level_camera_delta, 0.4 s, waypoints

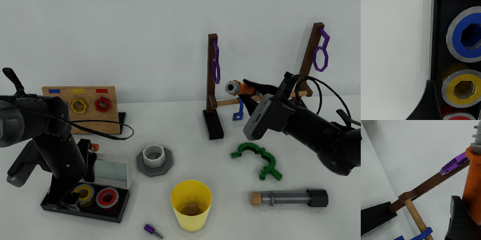R 122 414 492, -59 1 81, 47 -81 35, 22. L -222 532 328, 0 100 1, 19 -1 98, 61. Camera 579, -3 71 70, 100 4 0

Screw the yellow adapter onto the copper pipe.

R500500500500500500478 L499503501499500500494
